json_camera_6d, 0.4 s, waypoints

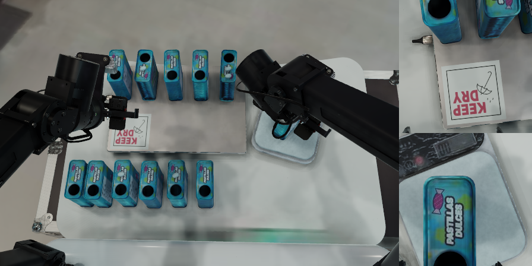R 184 -43 788, 31 2 95, 76 59 -26, 55. L -187 -47 767, 9 -12 99, 99 11 -7, 51. Camera 872, -4 -36 -93
{"right": {"position": [0.184, -0.043, 0.788], "rotation": [0.565, -0.808, -0.165, 0.765, 0.588, -0.264], "gripper": 0.055}, "left": {"position": [-0.187, -0.047, 0.767], "rotation": [0.096, -0.988, -0.123, 0.992, 0.106, -0.073], "gripper": 0.051}}

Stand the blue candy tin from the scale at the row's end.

{"right": {"position": [0.198, -0.050, 0.821], "rotation": [0.557, -0.815, -0.159, 0.772, 0.578, -0.264], "gripper": 0.055}, "left": {"position": [-0.188, -0.047, 0.767], "rotation": [0.098, -0.988, -0.122, 0.992, 0.107, -0.073], "gripper": 0.051}}
